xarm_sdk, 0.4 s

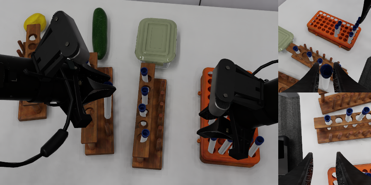R 246 -119 226, 3 57 -82, 99 -10 -3, 24. L 271 56 284, 36 -67 -65, -87 -50 2, 15. Camera 11 -25 739, 49 5 -87, 9 -100 0
right.set_servo_cartesian([246.1, -118.7, 225.8, -178.0, -34.7, 83.0])
right.set_gripper_position(207)
left.set_servo_cartesian([271.4, 55.7, 283.8, 178.0, -49.3, -58.6])
left.set_gripper_position(125)

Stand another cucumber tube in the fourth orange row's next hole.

right.set_servo_cartesian([212.7, -75.4, 255.3, -178.5, -34.8, 87.3])
right.set_gripper_position(215)
left.set_servo_cartesian([228.0, 27.7, 296.3, 178.7, -51.6, -77.3])
left.set_gripper_position(0)
